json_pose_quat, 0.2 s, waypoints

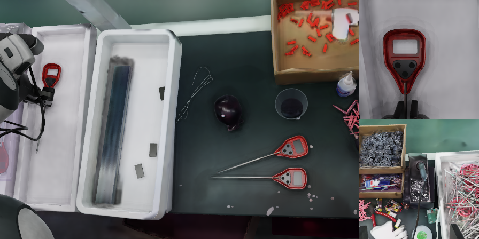R 353 -369 404, 49 0 -87, -3 -100 -2, 89. L 493 594 105, 0 0 -100, -12 -99 0, 12. Camera 261 51 985, 20 25 -95, 4 -97 -25
{"right": {"position": [0.353, -0.369, 0.404], "rotation": [0.005, -0.967, 0.015, -0.255], "gripper": 0.089}, "left": {"position": [0.493, 0.594, 0.105], "rotation": [0.000, -0.998, 0.058, -0.001], "gripper": 0.012}}

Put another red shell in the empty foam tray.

{"left": {"position": [0.490, 0.590, 0.153], "rotation": [0.000, -0.997, 0.078, -0.001], "gripper": 0.014}}
